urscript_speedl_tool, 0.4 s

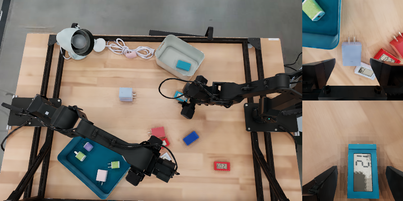R 136 972 300, -54 81 25, 42 0 91, 54. L -27 943 30, 3 100 -1, 53 -1 85, 73. Camera 999, 0 96 28, 100 1 0

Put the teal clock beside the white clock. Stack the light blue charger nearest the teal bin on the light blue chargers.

speedl(in_tool([-0.007, 0.001, 0.008, 0.00, 0.00, 0.00]), a=5) # right
rq_move(84) # right
speedl(in_tool([-0.002, -0.001, 0.034, 0.00, 0.03, 0.00]), a=5) # left
rq_move(19) # left
